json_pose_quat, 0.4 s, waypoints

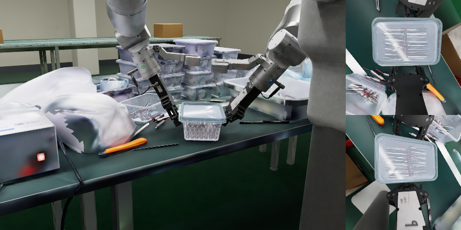R 270 134 41, 49 36 -80, 79 -56 23, 0. L 352 237 48, -26 -39 -88, -84 55 1, 52. Camera -383 718 315, 81 -52 -28, -54 -84 0
{"right": {"position": [0.270, 0.134, 0.041], "rotation": [0.038, -0.825, -0.467, -0.315], "gripper": 0.000}, "left": {"position": [0.352, 0.237, 0.048], "rotation": [0.215, 0.461, -0.853, 0.112], "gripper": 0.052}}

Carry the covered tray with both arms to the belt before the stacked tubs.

{"right": {"position": [0.274, 0.139, 0.069], "rotation": [0.044, -0.824, -0.460, -0.327]}, "left": {"position": [0.350, 0.232, 0.074], "rotation": [0.220, 0.456, -0.854, 0.118]}}
